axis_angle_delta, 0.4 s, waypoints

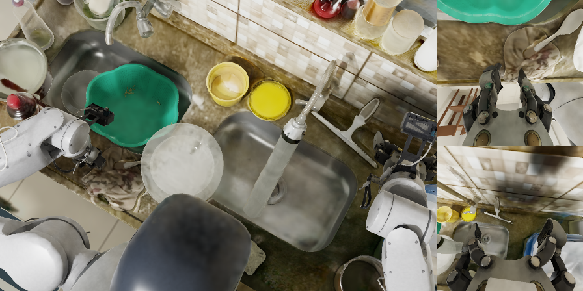R 556 -250 330, 80 11 -59, 15 -99 1, 121. L 222 380 51, 1 -9 -100, 7 -99 9, 32. Camera 85 -72 1416, 24 14 -96, 51 -86 0

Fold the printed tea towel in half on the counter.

left position: 0.2 0.8 -3.3; rotation: -0.36 -0.15 -0.92 0.7; gripper: 3.2
